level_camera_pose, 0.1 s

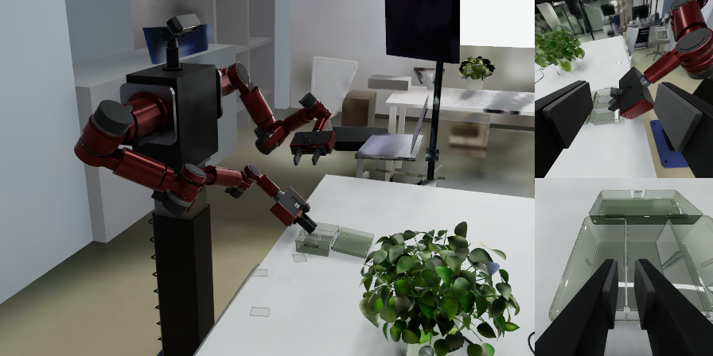R 148 818 1751, 72 65 -24, -32 0 -95, 14. L 134 626 1897, -32 36 -88, -91 15 39, 58. Camera 866, 0 34 94, 100 0 0
R537705688572565476468500405014 L533657724468536412409515539058

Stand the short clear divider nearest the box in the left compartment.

R536703688572565476468500405014
